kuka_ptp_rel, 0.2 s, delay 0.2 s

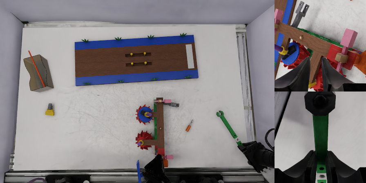R joints -48 85 56 -64 9 103, 164 -476 64, -14 -8 -99, -50 87 0, 14. L joints -86 89 60 -2 -37 21, 144 -100 179, 65 -64 -41, -72 -34 -60, 13. Camera 310 -6 841, 13 -1 -99, 0 -100 1

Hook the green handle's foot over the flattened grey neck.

R: PTP_REL {A1 6.46, A2 -0.87, A3 2.73, A4 -3.05, A5 -3.00, A6 -0.20}
R: GRIP(0.0)
L: PTP_REL {A1 -2.53, A2 5.46, A3 3.42, A4 2.66, A5 -7.30, A6 -0.43}
L: GRIP(12.4)
